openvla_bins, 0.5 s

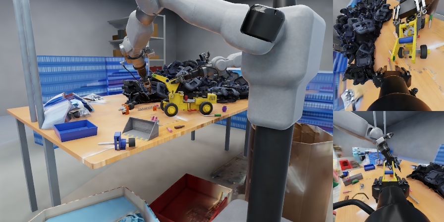R 19 -156 1180, -93 35 -9, -18 -23 96, 55. L -99 -119 1244, 22 65 72, 31 66 -69, 34. Camera 295, 0 -97 -23

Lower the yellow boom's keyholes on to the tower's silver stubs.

125 132 126 130 123 125 42 128 128 128 128 128 128 99
